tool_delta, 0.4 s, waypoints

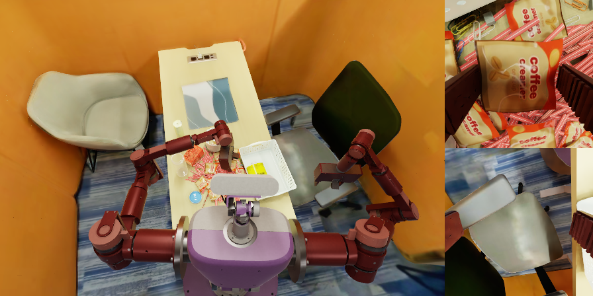R 470 1059 389, 2 100 -2, -100 3 5, 92. L 39 1167 534, 16 97 -16, -13 -13 -98, 63. Camera 1225, 0 88 47, 100 0 0

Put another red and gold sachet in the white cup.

R500500500500500500500 L478464419509488501489
